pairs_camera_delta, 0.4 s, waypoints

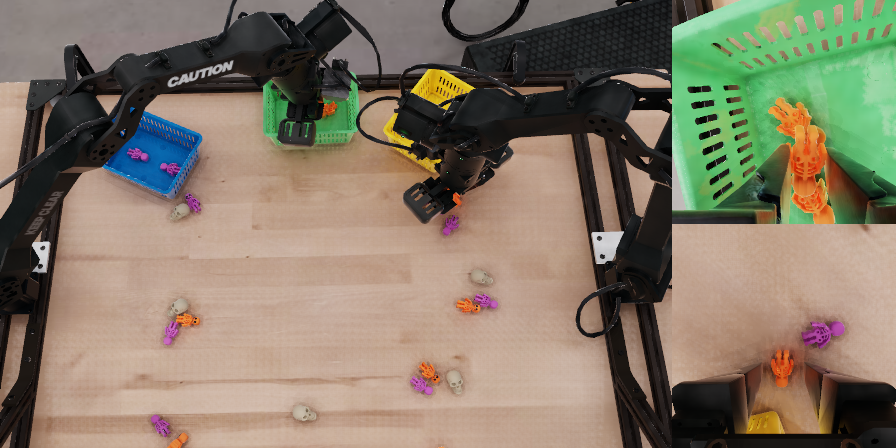R 185 -45 1079, 2 36 93, -78 58 -21, 37. L -31 -197 1115, 26 17 95, -14 98 -14, 12. Camera 1006, -1 -36 -93

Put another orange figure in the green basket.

R: position x=+0 y=+0 z=+0 rotation rx=-0.4 ry=+0.1 rz=-0.2 grip=-37 | L: position x=+1 y=-1 z=-1 rotation rx=+0.3 ry=+0.3 rz=-0.4 grip=+24
